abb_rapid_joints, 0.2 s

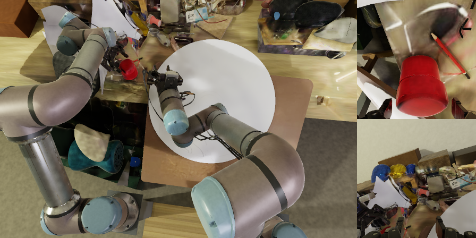R joints 125 -61 110 -210 -103 -155, 567 183 248, 88 35 -33, 24 -91 -33, 50. L joints 101 -47 70 -98 -125 -244, 683 416 88, -11 -61 -79, 98 -17 0, 88. Camera 82 0 982, 35 11 -93, 13 -99 -7
T_ROB_R: MoveAbsJ [124.6,-60.5,109.5,-209.9,-102.5,-154.6], vmax, fine, tool0;
T_ROB_R: g_MoveTo 50.0;
T_ROB_L: MoveAbsJ [100.8,-46.6,69.6,-97.8,-124.7,-243.8], vmax, fine, tool0;
T_ROB_L: g_MoveTo 87.6;

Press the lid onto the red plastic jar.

T_ROB_R: g_MoveTo 49.6;
T_ROB_L: MoveAbsJ [101.4,-47.7,67.1,-94.4,-124.5,-243.2], vmax, fine, tool0;
